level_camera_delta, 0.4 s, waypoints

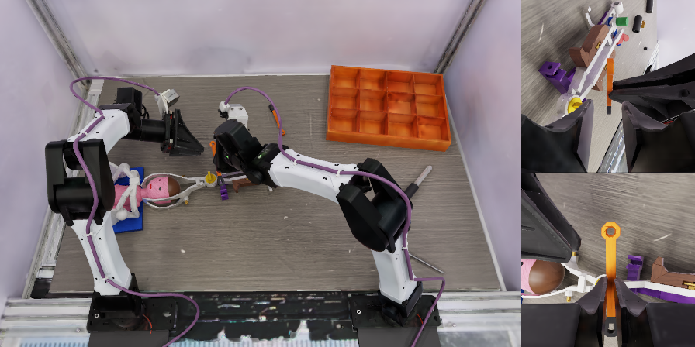R -124 851 525, -48 60 63, 87 36 33, 8. L -177 840 551, 91 40 15, 42 -89 -18, 28. Camera 962, -1 87 49, 100 2 0

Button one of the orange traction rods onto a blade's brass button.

R500500500500500500492 L515505502502500501499
